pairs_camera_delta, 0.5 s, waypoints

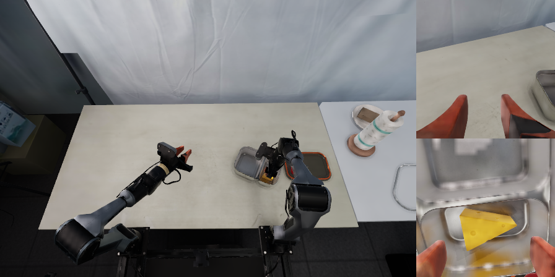R 293 132 997, -1 48 88, 50 -76 42, 78. L -95 50 899, 53 -48 69, 84 40 -37, 31. Camera 1020, -1 -50 -86

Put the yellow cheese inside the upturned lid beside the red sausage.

R: position x=+0 y=+4 z=+4 rotation rx=-2.7 ry=-1.2 rz=-4.2 grip=+1 | L: position x=-1 y=-1 z=-3 rotation rx=-1.2 ry=+1.5 rz=-1.9 grip=+1
